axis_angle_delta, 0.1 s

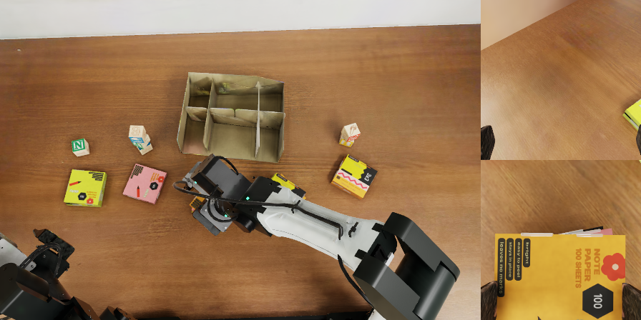R 265 74 68, 28 33 -90, 77 -64 0, 77. L 145 421 172, 55 66 -51, 77 -64 0, 100. Camera 32 33 899, 37 -2 -93, -3 -100 1

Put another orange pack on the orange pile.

right position: 0.6 0.4 3.4; rotation: 0.82 -0.57 0.03 2.8; gripper: 6.8
left position: 3.8 -2.3 -1.0; rotation: -0.19 0.34 -0.92 13.0
